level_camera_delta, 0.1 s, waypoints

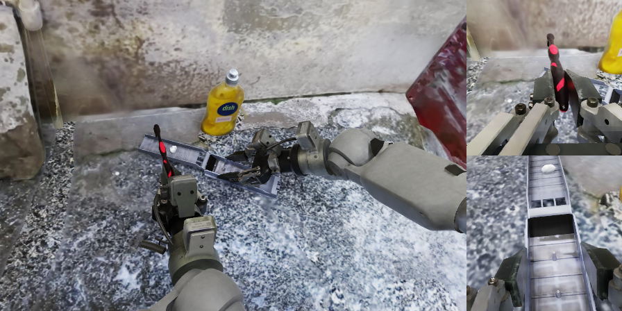R 155 824 525, -74 65 19, 25 0 97, 49. L 24 693 425, -24 33 92, 97 0 25, 14. Camera 844, 17 81 55, 98 -21 0

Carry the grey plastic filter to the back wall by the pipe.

R499504496500499502525 L500501501500500499487
